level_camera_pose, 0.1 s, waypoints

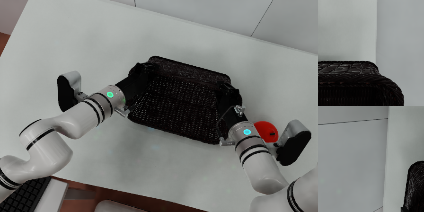R 147 711 252, -18 52 84, -15 83 -54, 20. L -14 710 298, 57 52 63, 16 -83 54, 20. Camera 914, 0 96 29, 100 0 0
R537678313482552584485583446020 L496677325557552563516417554020

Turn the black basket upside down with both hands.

R536677313485521597494597478014 L496677325560522577506403522013
